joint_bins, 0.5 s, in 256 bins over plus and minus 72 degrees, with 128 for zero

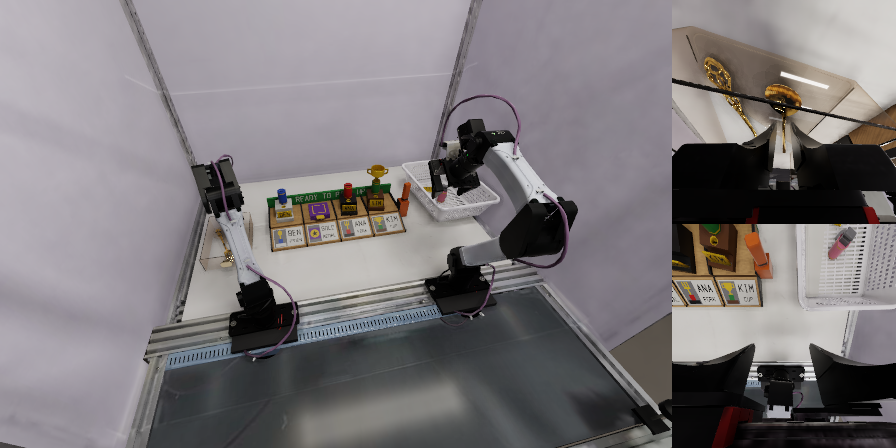R joints -5 57 68 -67 -3 -4, 211 -318 230, 56 0 -83, 1 -100 0, 89. L joints 15 124 91 -54 1 -1, 368 407 16, 5 1 -100, 29 -96 1, 23. Camera -432 176 756, 72 -14 -68, -19 -98 0

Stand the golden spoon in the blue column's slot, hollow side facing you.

128 128 128 128 128 128 254 128 128 128 129 128 128 0
